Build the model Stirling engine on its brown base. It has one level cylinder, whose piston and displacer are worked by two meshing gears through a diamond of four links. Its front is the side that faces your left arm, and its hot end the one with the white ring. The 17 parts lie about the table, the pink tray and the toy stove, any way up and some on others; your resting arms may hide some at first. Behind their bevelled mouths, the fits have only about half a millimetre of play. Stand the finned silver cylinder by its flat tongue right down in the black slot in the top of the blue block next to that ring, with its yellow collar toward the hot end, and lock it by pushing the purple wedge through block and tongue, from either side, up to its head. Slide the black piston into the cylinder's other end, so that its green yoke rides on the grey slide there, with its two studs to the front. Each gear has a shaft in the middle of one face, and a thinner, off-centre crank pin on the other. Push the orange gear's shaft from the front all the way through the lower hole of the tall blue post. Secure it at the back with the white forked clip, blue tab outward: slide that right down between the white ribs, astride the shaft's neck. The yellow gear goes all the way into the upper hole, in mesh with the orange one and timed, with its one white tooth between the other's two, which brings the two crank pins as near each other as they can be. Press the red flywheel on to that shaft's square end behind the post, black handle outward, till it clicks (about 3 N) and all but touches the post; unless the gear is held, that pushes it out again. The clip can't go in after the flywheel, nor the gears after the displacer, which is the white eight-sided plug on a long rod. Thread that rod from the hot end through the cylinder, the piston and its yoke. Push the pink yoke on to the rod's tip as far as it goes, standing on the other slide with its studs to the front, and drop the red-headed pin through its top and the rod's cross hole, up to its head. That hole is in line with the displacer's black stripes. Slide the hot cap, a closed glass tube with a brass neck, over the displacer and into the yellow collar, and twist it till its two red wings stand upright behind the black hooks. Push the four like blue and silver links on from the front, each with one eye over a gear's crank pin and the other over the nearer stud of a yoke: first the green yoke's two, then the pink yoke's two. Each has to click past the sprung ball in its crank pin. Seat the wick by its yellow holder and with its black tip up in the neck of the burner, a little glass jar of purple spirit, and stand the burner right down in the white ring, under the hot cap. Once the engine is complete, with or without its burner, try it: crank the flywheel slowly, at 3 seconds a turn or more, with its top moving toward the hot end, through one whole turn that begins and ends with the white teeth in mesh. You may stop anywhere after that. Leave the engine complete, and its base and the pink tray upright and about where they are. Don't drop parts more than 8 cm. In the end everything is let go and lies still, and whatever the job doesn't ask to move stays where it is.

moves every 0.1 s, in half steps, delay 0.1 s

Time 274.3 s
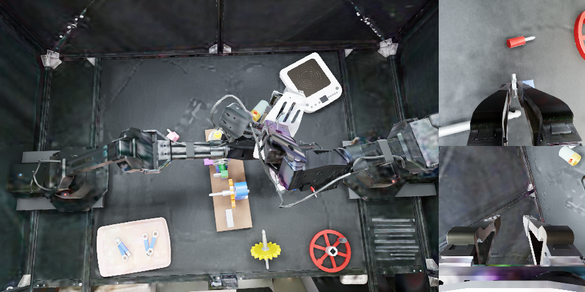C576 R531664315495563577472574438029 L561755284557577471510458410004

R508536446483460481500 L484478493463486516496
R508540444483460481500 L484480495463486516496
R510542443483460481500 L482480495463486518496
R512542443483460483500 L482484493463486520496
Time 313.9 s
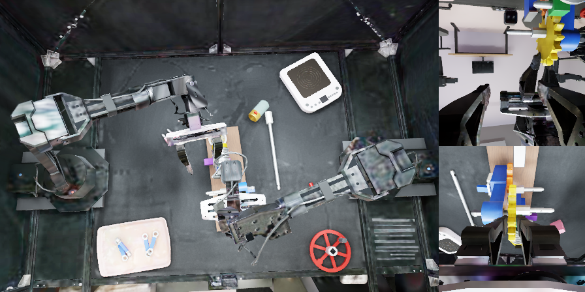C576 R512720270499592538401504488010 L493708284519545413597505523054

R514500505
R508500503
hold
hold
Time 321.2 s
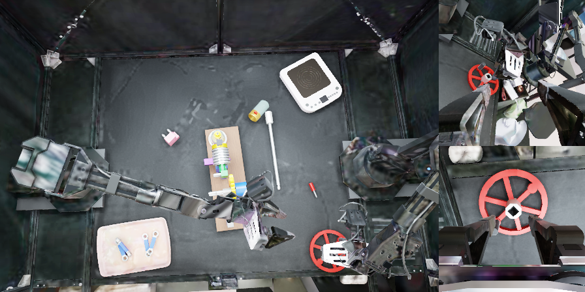C576 R590749232500600500400500502043 L546701250594532486511435425054

L523554457532500498500
L521556453530500500500
L523562453532500500500
L525566456532500500500
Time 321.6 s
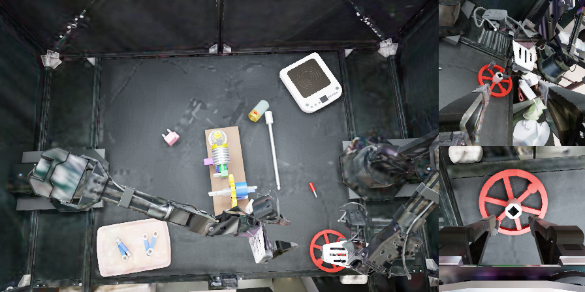C576 R590749232500600500400500502043 L550711245594534493512449415054

L523568455528500500500
L523570455526502500500
L525572458526502500500
L516544467518504499500
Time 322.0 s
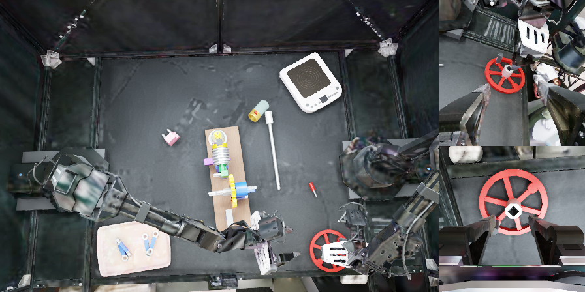C576 R590749232500600500400500502043 L554724239593537500514463408054

L516542473514504499500
L520554475516504497500
L524564472516504497500
L516546471512504499500
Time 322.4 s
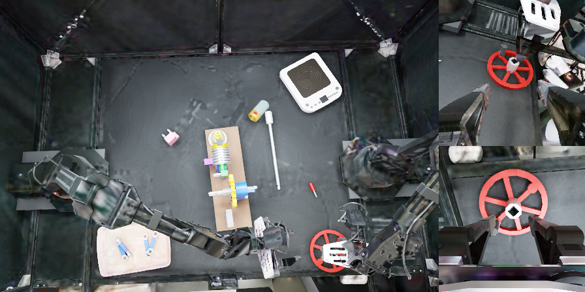C576 R590749232500600500400500502043 L557735237593538502514471405054

L514534475508504499500
L513528481506504496500
L513528485506504496500
L511524487
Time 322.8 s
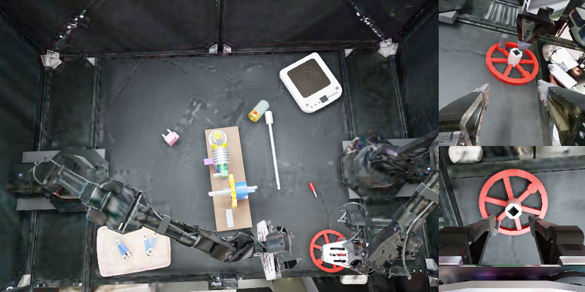C576 R590749232500600500400500502043 L560743235592538503513475404054

L509516487
L509512489
L507510490
L507508490
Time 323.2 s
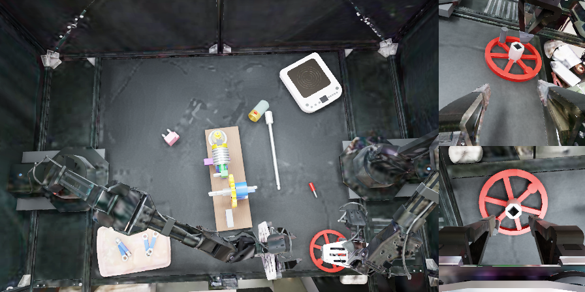C576 R590749232500600500400500502043 L561748235592538503513475404054

L507506488
L507506488504502498500
L507500490
L505496490
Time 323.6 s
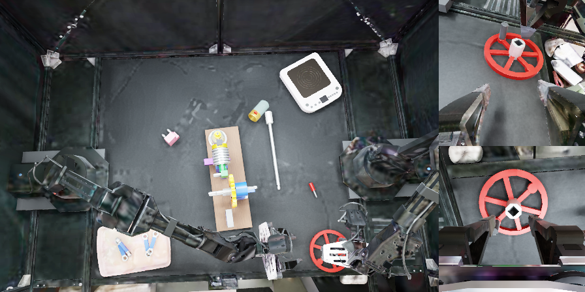C576 R590749232500600500400500502043 L562751234592539503513475404054

L503490490
L501490490
L501492492
L501492492
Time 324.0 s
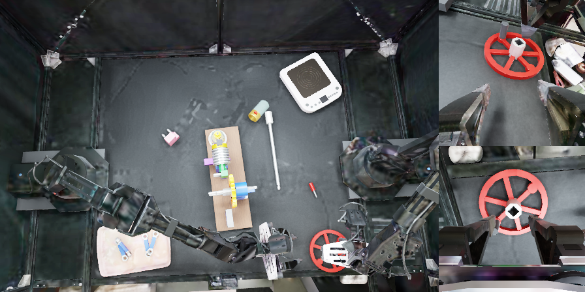C576 R590749232500600500400500502043 L562751234592539503513475404054

L502492494
L500494494
L500496494
L498498494
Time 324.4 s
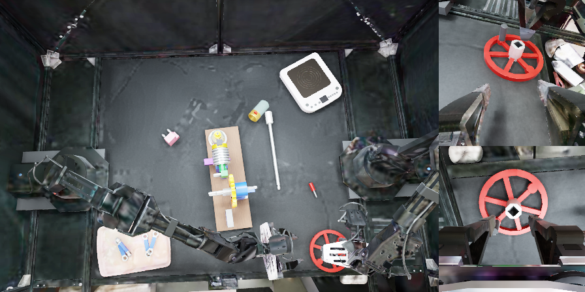C576 R590749232500600500400500502043 L562750234593538503513477404054

L498500496
L500500496
hold
hold
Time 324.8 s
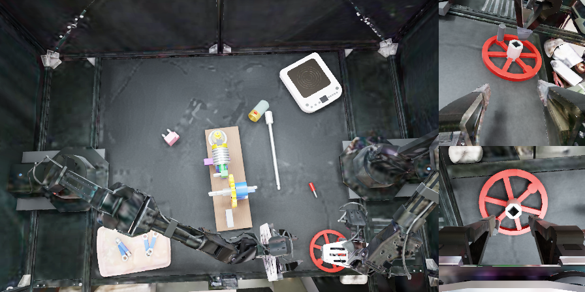C576 R590749232500600500400500502043 L562750233593538503512477404054

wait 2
R498520500
R498532500
R498532500
R500528502
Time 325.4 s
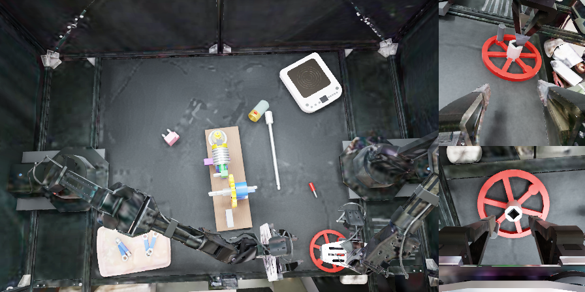C576 R590752232500600500400500502043 L562750233593537503512477404054

R500526502
R498526502
R498522502
R500520504
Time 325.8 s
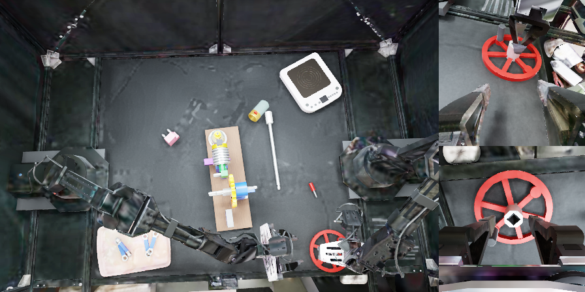C576 R590756232500600500400500502043 L562750233593537503512477404054

R498518502
R498518502
R500516504
R500510504
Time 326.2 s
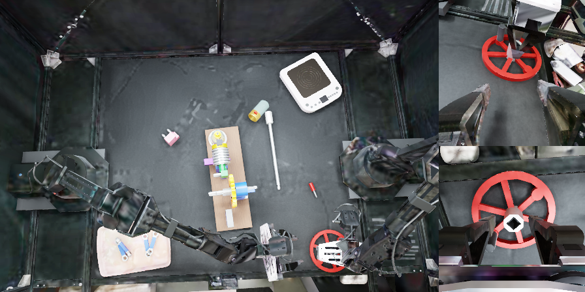C576 R590759231500600500400500502043 L562750233593537503512477404054

R498504502
R498504502
R498502502
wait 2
R500502502500502500460
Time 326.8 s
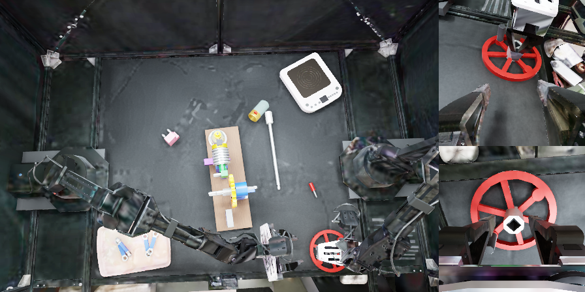C576 R590760232500600500400500502043 L562750233593537503512477404054

R500502502502500500460
R500500500500500500471
R498500502500500500475
R500500500500500500475
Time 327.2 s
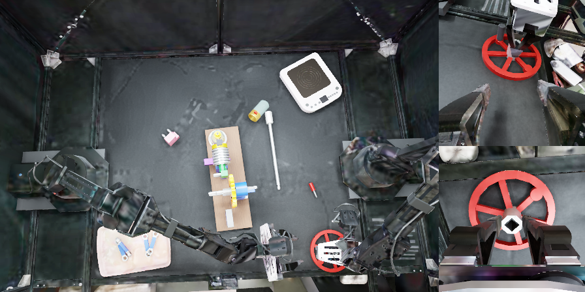C576 R589760232500600500400500502026 L562750233593537503512477404054

R498500500500500500475
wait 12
R500470500 L491454507500500498476
R500442500 L485408513500500496476
R511418491486496507490 L473370520501500492485
R523408483471490516490 L462356526501500490500
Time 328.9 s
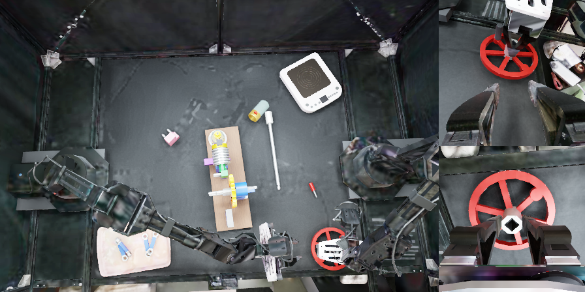C576 R589755233501600502400501502026 L561743234593537503511478403031

R521428485467490518490 L458380529501500490500
R515454489469492516490 L458402531501500492500
R505470492471496514490 L458418535502498494500
R505478492479496509490 L470444530
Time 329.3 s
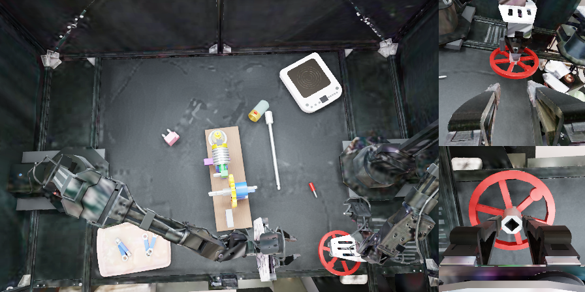C576 R591744232491598484400491499026 L554723237595532502509478403030

R496484494481500509490 L468446532500498496500
R486488493479502511490 L460446535502498494500
R480488493475504512490 L451434541503498492500
R487490491481502511490 L464450534
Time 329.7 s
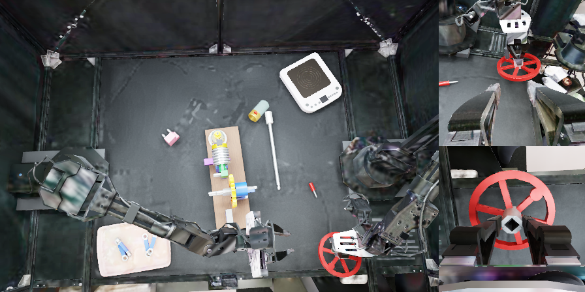C576 R590742231486595472401485501026 L548714241596529502509479403030

R482492493481504511490 L462456536502498496500
R476492492479504513490 L451460543502498496500
R468492496475508514490 L443450548502498496500
R478492495481504511490 L458464535
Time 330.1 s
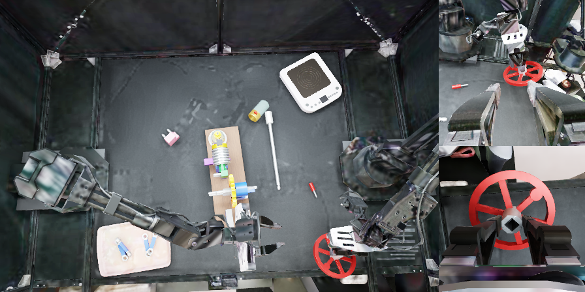C576 R586741231478590462402479507026 L541705245596526502508480402030

R474494496483506513490 L453474537502498498500
R468494498481508515490 L443482542506498498500
R460494501479510517490 L433476550506498496500
R472492498483508513490 L453486539
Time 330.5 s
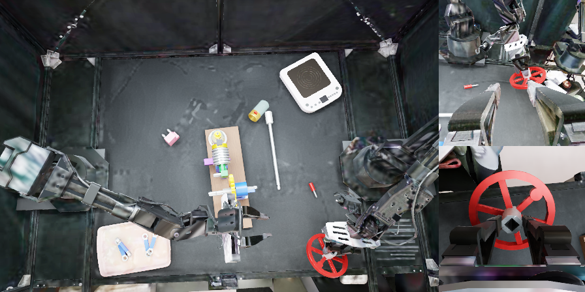C576 R580741231469584454405473514026 L532699251597524503507482402030

R470492502485508513490 L451498541504498500500
R466492506483508517490 L441512544506498502500
R455492511481512519490 L430510552506498502500
R468492506487508513490 L451514539
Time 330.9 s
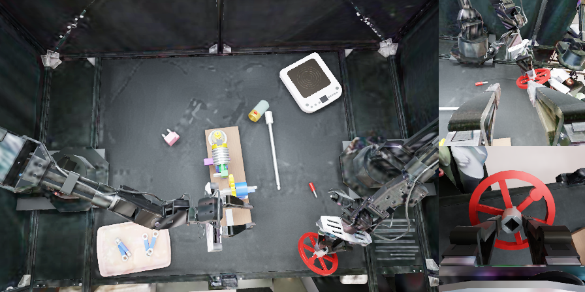C576 R574740233460576449409466522026 L522696257597523503507485401030

R467492508489510515490 L455532539506496504500
R465492514487510517490 L451552541507496509500
R457492519485514521490 L443560548509496511500
R469494512489510515490 L461544538505496508500
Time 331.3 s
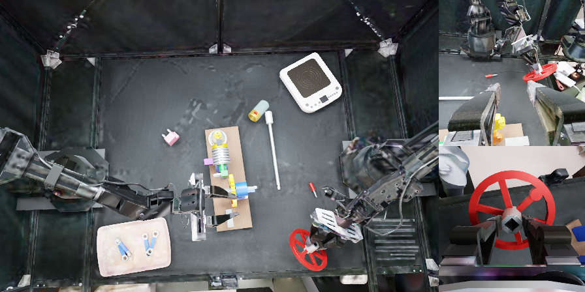C576 R567739236449568447414460532026 L513700263597524505508489401030

R471492514491510515490 L474558532507496512500
R467490520489514517490 L478576533507496516500
R458490529487518519490 L476592536509494521500
R470492522491512515490 L484576529505494516500
